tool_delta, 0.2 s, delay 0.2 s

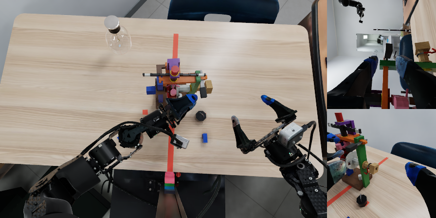R 224 532 121, -54 0 84, 84 1 54, 92. L 85 545 147, 85 -3 52, 4 100 0, 28. Camera 762, 0 98 22, 100 0 0

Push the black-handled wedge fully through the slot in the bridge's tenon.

R500500500500500500501 L499501484500500500501
